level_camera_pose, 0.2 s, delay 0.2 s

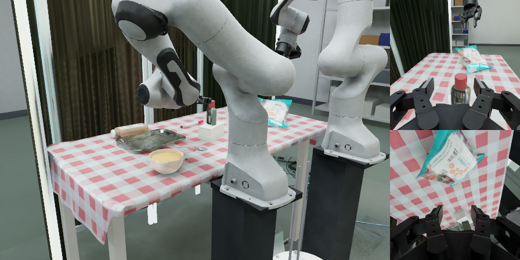R 385 236 1647, -39 82 -42, 44 -24 -87, 46. L 29 296 1348, 62 21 76, 77 2 -63, 64. Camera 468, 0 30 95, 100 0 0
R596559662461582458544476413046 L507574587562521576577502437064

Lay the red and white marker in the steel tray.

L497575590557549566575502434056
